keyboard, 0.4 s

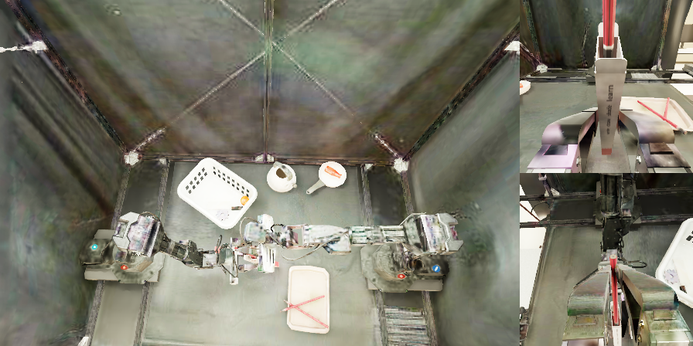R -61 894 197, -83 55 -1, -1 1 100, 3. L 4 1106 203, 100 5 1, 1 0 -100, 16. Camera 1234, 0 90 44, 100 0 0

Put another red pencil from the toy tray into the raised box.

R> d17 f60 w3 l1 x3 L> x15
